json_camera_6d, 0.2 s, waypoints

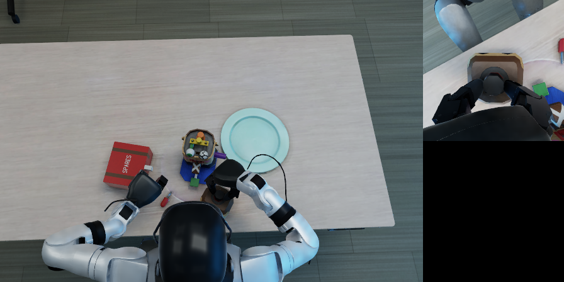R 26 159 957, -16 67 73, -89 -41 18, 27, tips -9 66 130, -11 99 129, -47 40 57. L -185 140 990, -6 -8 100, 82 -57 1, 30, tips 3 65 123, 3 102 129, 45 46 56. Camera 1064, 1 -34 -94
{"right": {"position": [0.026, 0.159, 0.957], "rotation": [-0.419, 0.621, -0.663, -0.894, -0.408, 0.183], "gripper": 0.027, "thumb": [-0.009, 0.066, 0.130], "index": [-0.011, 0.099, 0.129], "middle": [-0.047, 0.040, 0.057]}, "left": {"position": [-0.185, 0.140, 0.990], "rotation": [-0.566, -0.818, -0.098, 0.822, -0.569, 0.006], "gripper": 0.030, "thumb": [0.003, 0.065, 0.123], "index": [0.003, 0.102, 0.129], "middle": [0.045, 0.046, 0.056]}}

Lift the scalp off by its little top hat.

{"right": {"position": [0.028, 0.161, 0.972], "rotation": [-0.434, 0.623, -0.650, -0.886, -0.426, 0.183], "gripper": 0.000, "thumb": [-0.009, 0.066, 0.130], "index": [-0.011, 0.099, 0.129], "middle": [-0.047, 0.040, 0.057]}, "left": {"position": [-0.188, 0.120, 0.981], "rotation": [-0.695, -0.717, -0.052, 0.716, -0.697, 0.042], "gripper": 0.036, "thumb": [0.003, 0.065, 0.123], "index": [0.003, 0.102, 0.129], "middle": [0.045, 0.046, 0.056]}}
